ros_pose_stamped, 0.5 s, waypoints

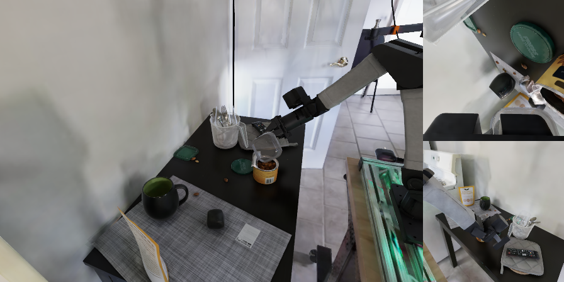R 435 -68 151, 76 52 -40, -62 38 -68, 1. Camera 312 565 555, 36 -76 -55, -92 -40 -5
pose: {position: {x: 0.4349, y: -0.0684, z: 0.1515}, orientation: {x: -0.553, y: 0.626, z: -0.065, w: 0.546}}
gripper: {position: 0.0007}

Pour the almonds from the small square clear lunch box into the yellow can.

pose: {position: {x: 0.4319, y: -0.0684, z: 0.1428}, orientation: {x: -0.529, y: 0.627, z: -0.024, w: 0.571}}
gripper: {position: 0.0000}
